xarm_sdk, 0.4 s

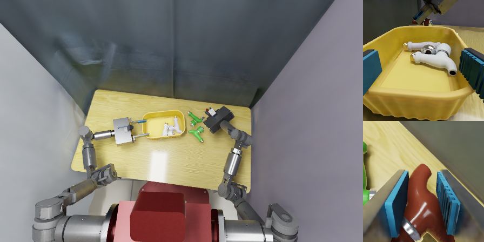R 588 -198 65, 69 30 -66, 59 -76 27, 25. L 472 161 73, 27 -95 -13, -96 -28 0, 74. Camera 76 -43 1124, 39 0 -92, 3 -100 1
right.set_servo_cartesian([588.0, -197.9, 64.6, 157.6, -44.4, 54.2])
right.set_gripper_position(291)
left.set_servo_cartesian([472.4, 160.7, 72.9, 178.3, -82.8, -72.3])
left.set_gripper_position(850)

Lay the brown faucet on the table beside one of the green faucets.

right.set_servo_cartesian([588.6, -199.1, 40.5, 157.9, -44.6, 54.3])
right.set_gripper_position(0)
left.set_servo_cartesian([471.4, 162.0, 67.3, 183.2, -80.7, -77.4])
